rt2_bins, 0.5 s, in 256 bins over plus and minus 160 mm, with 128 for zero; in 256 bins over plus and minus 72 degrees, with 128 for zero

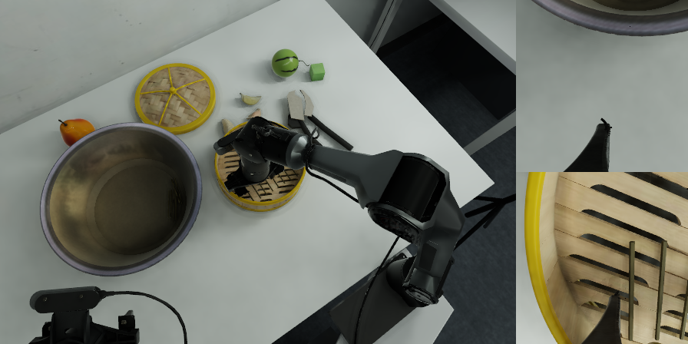R 354 -136 53, -2 -1 -100, -1 -100 1, 68. L 248 233 182, 34 -9 -94, -48 -87 -9, 77. Camera 144 1 783, 29 -20 -94, -54 -84 1

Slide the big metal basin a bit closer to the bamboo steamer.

0 128 128 128 128 128 129 82 129 127 127 129 128 125 55
